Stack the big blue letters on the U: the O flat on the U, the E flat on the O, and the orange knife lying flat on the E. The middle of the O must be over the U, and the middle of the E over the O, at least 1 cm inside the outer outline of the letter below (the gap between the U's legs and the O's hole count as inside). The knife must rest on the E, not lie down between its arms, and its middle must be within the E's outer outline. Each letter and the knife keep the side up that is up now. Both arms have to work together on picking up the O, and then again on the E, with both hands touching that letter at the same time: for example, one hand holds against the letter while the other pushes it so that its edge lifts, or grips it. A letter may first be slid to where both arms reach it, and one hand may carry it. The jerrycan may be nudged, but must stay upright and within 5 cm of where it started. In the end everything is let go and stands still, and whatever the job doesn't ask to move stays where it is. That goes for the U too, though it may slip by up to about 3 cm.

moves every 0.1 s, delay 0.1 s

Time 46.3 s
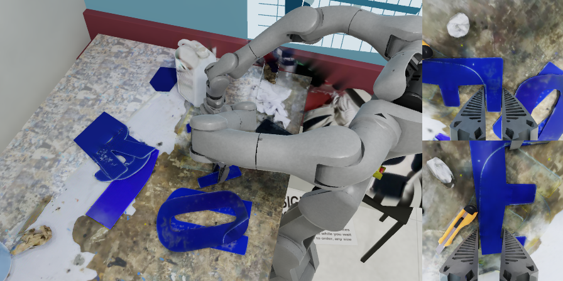C553 R502804496496599513404500471064e579677493 L507804437484599494534500406048e499662387

R499499501500500500493
R498499501500500500493
R498499501500500500493
R499499500500500500495
R500500500500500501507
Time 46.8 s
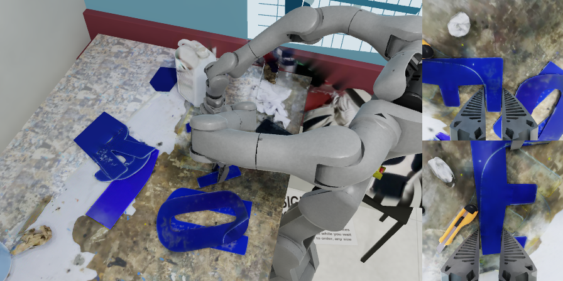C553 R502804496496599513404500470060e579677492 L506804437484598494534500406048e499662387

hold
R498498500 L499500499
R497496500 L498499499
R496495500 L497497499
R496494500 L497497499
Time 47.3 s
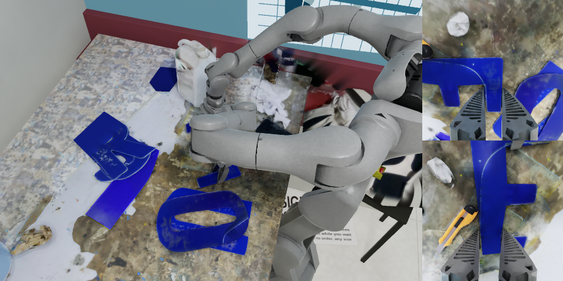C553 R502804496495599513404499470060e579677493 L506804437483598494534500406048e499661387

R496493500 L497495498
R497491500 L497494498
R497490500 L498492499
R498489500 L499491499
R498489500 L499491499
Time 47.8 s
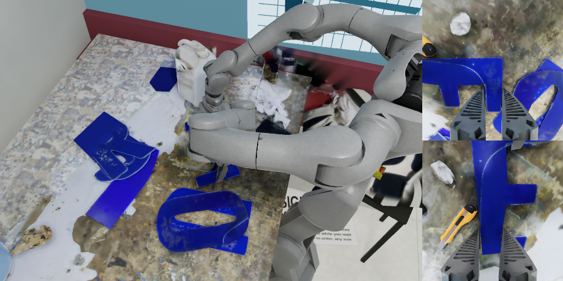C553 R501801495496599513405500470060e579675493 L505801436483598494534500406048e498659386

R498489501 L499491500
R498492501 L500494500
R497495501 L500497500
R498497501
R498497501
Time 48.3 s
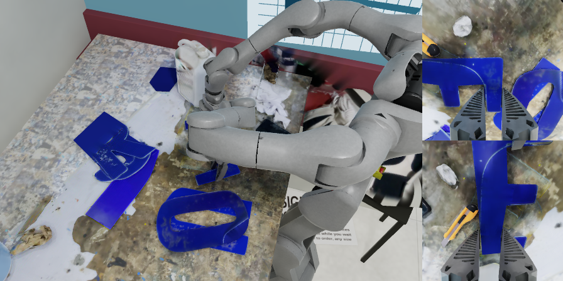C553 R501798495496599513405500470060e579673494 L505798436483598494533500406048e498658385

R498497500
R498498501
R498498501
R498498501
R498498501
R498498501
R498498501
R499498501
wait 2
R499494500500501500523 L499500499
R499489500500501500523 L498500498
R500487500500500500513 L495498496
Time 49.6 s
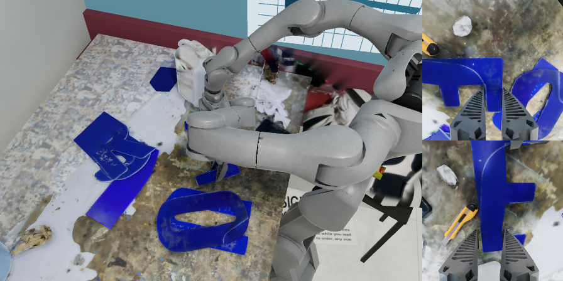C553 R500796495496599513404500471080e579672495 L505798436484598494534500406048e497657384

R501486500 L494497494
R501485500 L493497495501502500490
R500486500 L493497496501503500490
R501488500499502500500 L491497495501505500490
R503489500498503500500 L489497494501506500490
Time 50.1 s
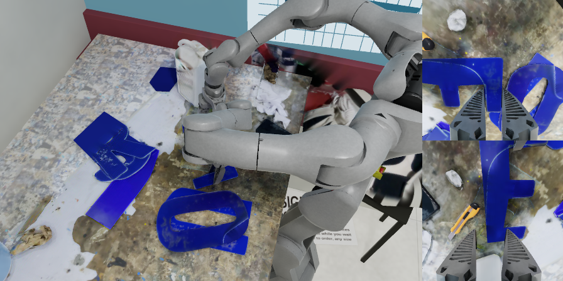C553 R501789495496599512404499472081e580667497 L502797431484599494532499405048e495655381

R504489501497503500500 L489496494501506500490
R504489501497503500500 L489496494501506501490
R503492500 L492497497501505501490
R505496500497504500500 L492498497501507500490
R507498500495506501500 L491499495501510500490
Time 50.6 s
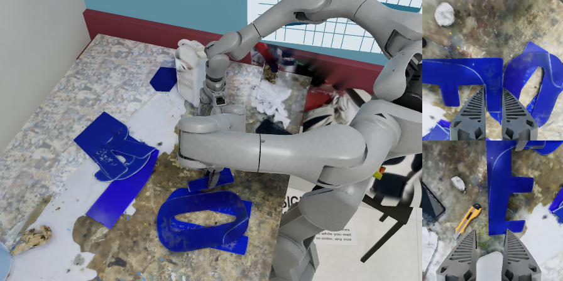C553 R502785496496600509403498476081e582664500 L498796426484598495524499403048e494651376

R508498502495507501500 L490498493501511500490
R507498502495506500500 L491498495502510500490
R507499502494507500500 L490498495502510500490
R509500501494508501500 L490499493501511500490
R511502501493508501500 L490498493501512500490
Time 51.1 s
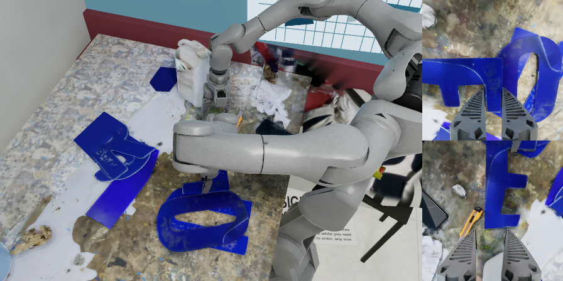C553 R505783496495600500401495489081e587664504 L493796421483599498507499400048e492647370

R509502500494507500500 L492498496501510500490
R509503500494507500500 L492498496501510500490
R510503500494507500500 L491499493501512500490
R511503501493508500500 L490499492501512500490
R509502499494507501500 L492499495501509500490
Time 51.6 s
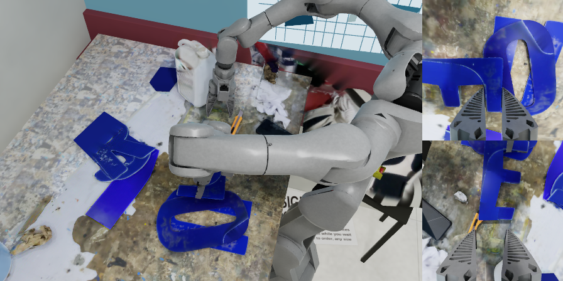C553 R510783497494599490400494503081e593665507 L489796416483599501488499401048e491643365

R509503500494506501500 L491499495500509501490
R510502500494507500500 L490499493500511501490
R511503501493508500500 L490499492501512500490
R509503500494507501500 L491499494501510500490
R509503500494507501500 L491498493501510500490
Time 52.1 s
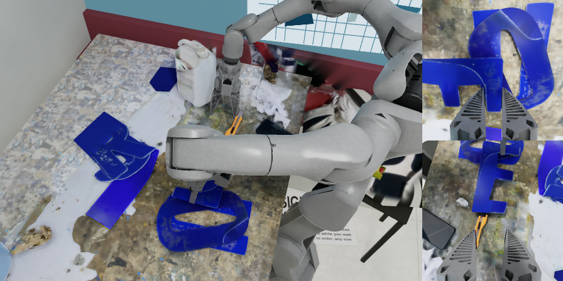C553 R514783498491598480401494516081e600666511 L485796411483599504472499404048e491640362

R510502499494508500500 L491499492500511500490
R511502500493508500500 L490499491500512500490
R509502500494506500500 L492499493501510500490
R508504500495506500500 L492499492500509500490
R508505499495506501500 L491499491500511500490
